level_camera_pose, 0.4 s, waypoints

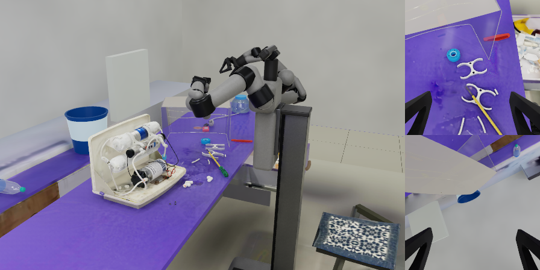R 127 392 2030, -72 63 28, -61 -39 -69, 89. L 20 525 1894, 26 61 75, 94 3 -35, 82. Camera 833, 0 34 94, 100 0 0
R532598758428563528439461431089 L505631723526561575594503465082

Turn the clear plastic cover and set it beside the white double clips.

L526644741511554583599501486071
